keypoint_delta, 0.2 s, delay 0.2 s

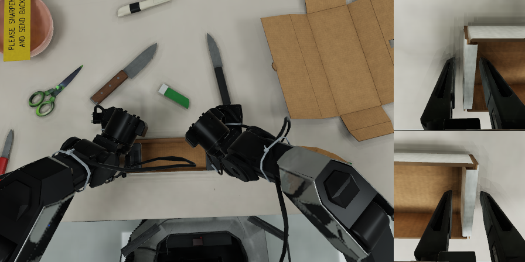R 69 885 115, 0 99 17, 100 0 4, 25. L -161 890 109, -1 99 16, 100 0 4, 25. Camera 909, 0 98 19, 100 0 0

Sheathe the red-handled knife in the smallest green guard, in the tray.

R494453514478496499485501513 L475452490507497510498498512
